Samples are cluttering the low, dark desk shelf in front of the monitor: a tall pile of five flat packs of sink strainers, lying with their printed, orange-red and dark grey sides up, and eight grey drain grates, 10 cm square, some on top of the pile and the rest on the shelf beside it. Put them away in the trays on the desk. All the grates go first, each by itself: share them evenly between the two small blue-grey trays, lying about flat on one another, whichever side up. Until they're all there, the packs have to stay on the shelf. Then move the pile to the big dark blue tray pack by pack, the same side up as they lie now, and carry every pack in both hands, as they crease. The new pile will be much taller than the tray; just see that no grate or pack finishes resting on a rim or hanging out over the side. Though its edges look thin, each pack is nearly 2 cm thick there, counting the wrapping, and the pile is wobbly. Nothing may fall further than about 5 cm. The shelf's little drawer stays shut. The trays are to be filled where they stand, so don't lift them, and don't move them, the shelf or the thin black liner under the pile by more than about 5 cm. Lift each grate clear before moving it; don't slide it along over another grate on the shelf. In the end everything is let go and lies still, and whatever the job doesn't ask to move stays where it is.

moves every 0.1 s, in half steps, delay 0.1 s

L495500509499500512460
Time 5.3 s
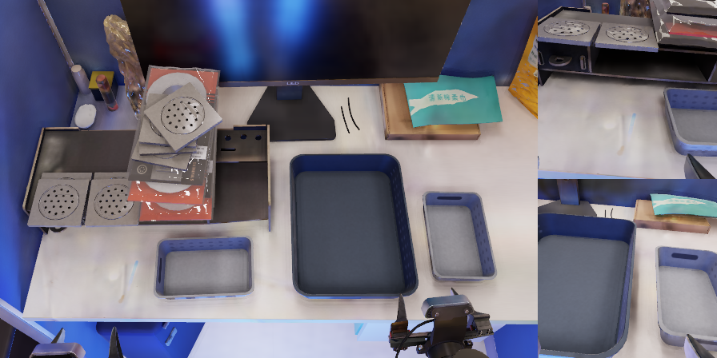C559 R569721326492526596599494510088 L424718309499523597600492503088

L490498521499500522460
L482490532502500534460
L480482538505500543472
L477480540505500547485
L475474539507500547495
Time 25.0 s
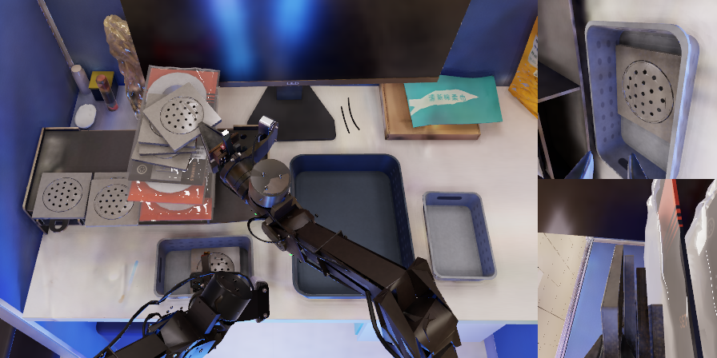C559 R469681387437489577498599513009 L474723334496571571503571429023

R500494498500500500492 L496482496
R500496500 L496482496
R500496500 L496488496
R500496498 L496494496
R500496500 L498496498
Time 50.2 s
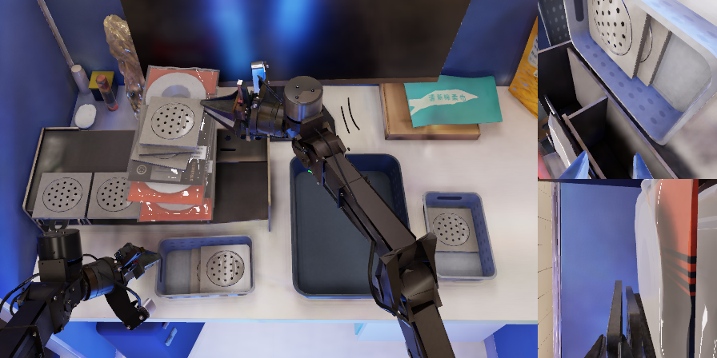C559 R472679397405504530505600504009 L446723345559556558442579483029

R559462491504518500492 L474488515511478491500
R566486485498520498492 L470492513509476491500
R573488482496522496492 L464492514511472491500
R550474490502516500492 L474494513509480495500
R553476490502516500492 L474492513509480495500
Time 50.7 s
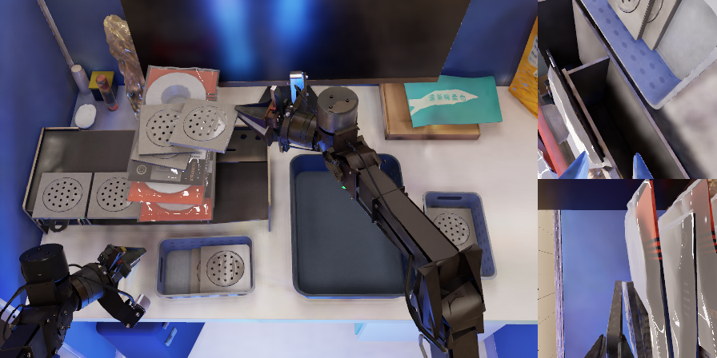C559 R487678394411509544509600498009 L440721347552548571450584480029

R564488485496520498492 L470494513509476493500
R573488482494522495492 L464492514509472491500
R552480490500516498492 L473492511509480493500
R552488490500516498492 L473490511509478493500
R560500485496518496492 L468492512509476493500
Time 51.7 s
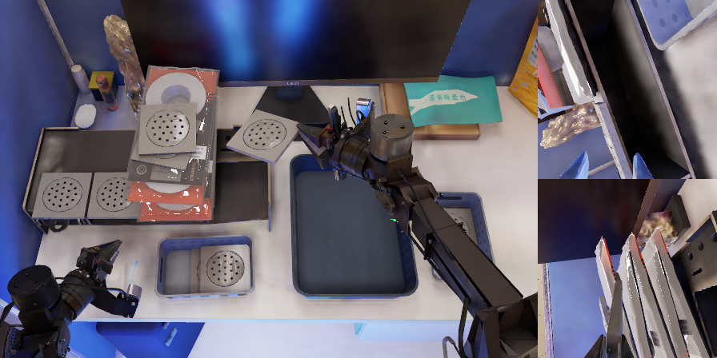C559 R514685386428525565516597480009 L428719349532534588467592477029

R551498494498516496492 L471490511509478493500
R549500492498516496492 L471492511509478493500
R556506484496516496492 L467494510509476491500
R570510484494520495492 L461492510511472489500
R551500494498516498492 L471490509511478493500
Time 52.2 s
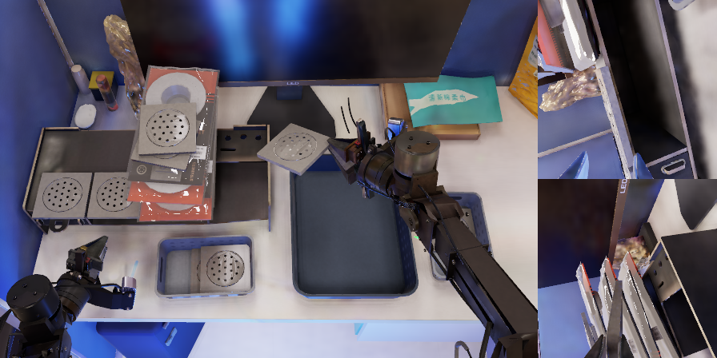C559 R529690382441534573518594471009 L422718351519526595476595478029

R547500491498516496492 L471490509511478493500
R556506486496516496492 L467492508511476491500
R570510486494520495492 L461490508511472489500
R551504494498516496492 L471490507509478493500
R547504491498516496492 L471490507509478493500
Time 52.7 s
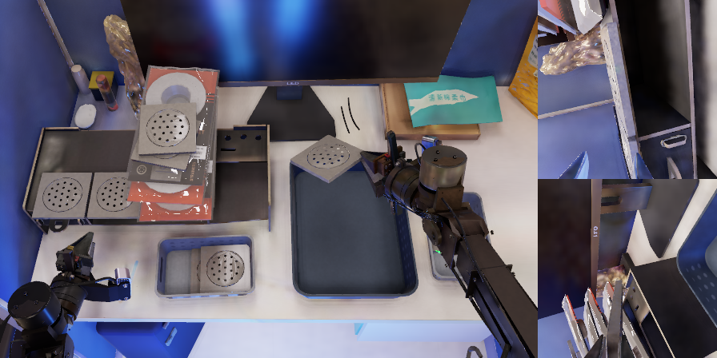C559 R543694379454542578518591462009 L416716352505520598484597481029

R556506486496516496492 L467492506511476491500
R572510486495522493492 L461490506513470489500
R551504492496516496492 L471490505511478491500
R547506491496514496492 L471490505511478491500
R556508488496516496492 L467490504511476491500
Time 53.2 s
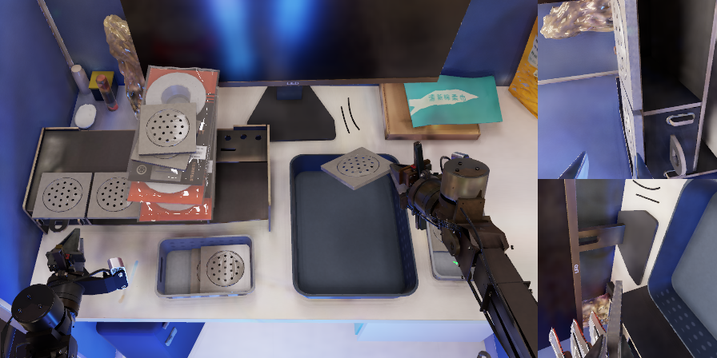C559 R557699375468550581516587453009 L410715353491514599493599486029

R572514486495522493492 L461488506511472489500
R551506492496516496492 L469488505511478493500
R549506492496514496492 L473488503511480493500
R558508489496516496492 L473488503511480493500
R572514486495522493492 L471488505511478491500
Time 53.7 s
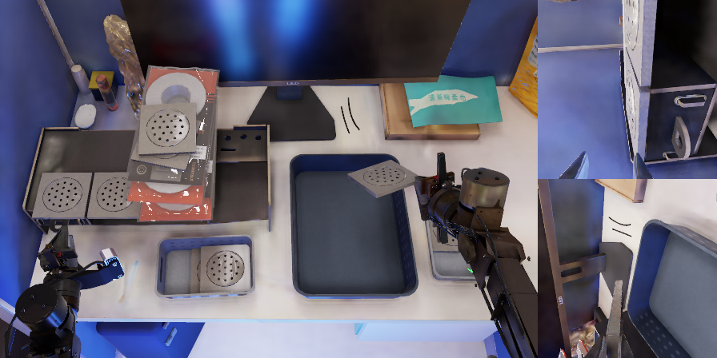C559 R569704371480556581513583446009 L405715354478510597499599490029

R549506492497516494492 L477490503509482495500
R547506491497514494492 L486490500506490497500
R558508489497516494492 L490492499504494498500
R572514486493522493492 L492494499504496498500
R551508492496516496492 L494494499504496498500
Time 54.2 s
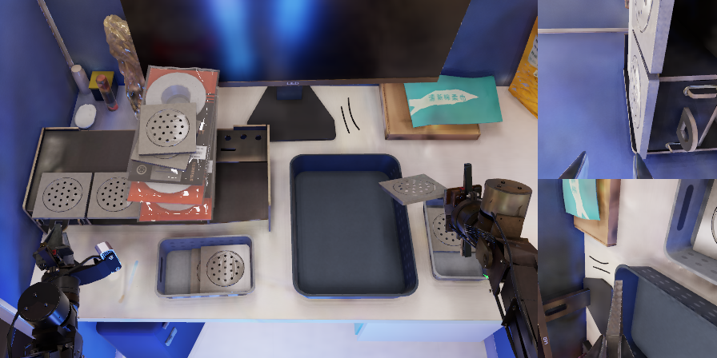C559 R584709367496563578509578438009 L402714354473509596502600491029

R549508492496514496492 L494492499504496498500
R557510491497516494492 L494494499
R562512489495518493492 L496498500
R553512492495516493492
R529504497498508498492
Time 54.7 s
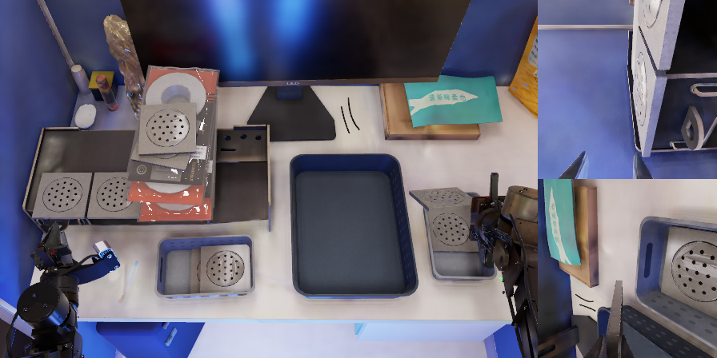C559 R597713363510567573504573432009 L402713354472507596502600493029

R524502499500506498492
R524502499500506498492
R526502499500508498492
R524500501500506496492
R520500502500506496492
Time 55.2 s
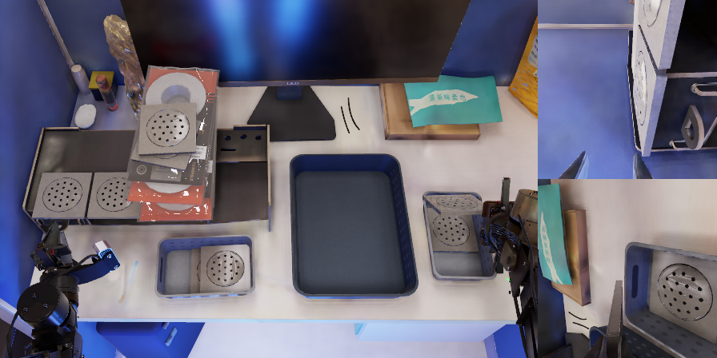C559 R601714362514569572502572431009 L402713354472507596503600493029

R518500502500506498492
R518500502500506498492
R520500500
R518498502500504498492
R509496505
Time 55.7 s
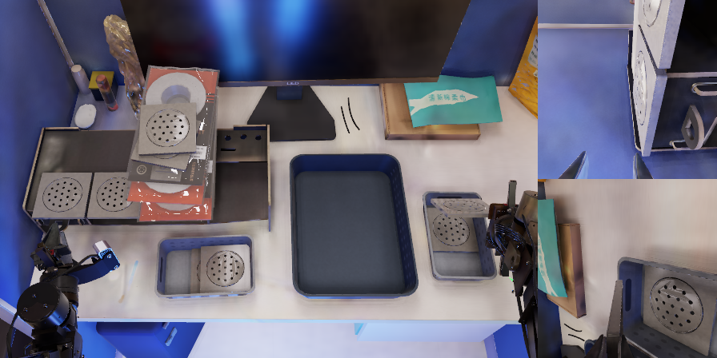C559 R605716361517570569500570429009 L402713354472507596503600493029

R505494507
R505488509
R503488508
R503490508
R505490509
R505490507
R503492506
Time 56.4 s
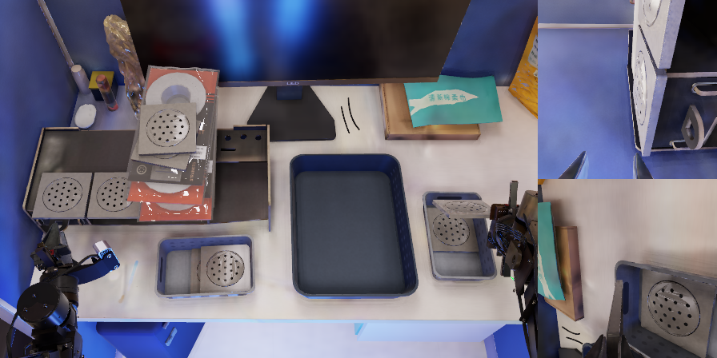C559 R605716361518570569500570429009 L402713354472507596503600493029

R502496504
hold
hold
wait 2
R500520504 L499514506502498500500
R499538508 L497530512
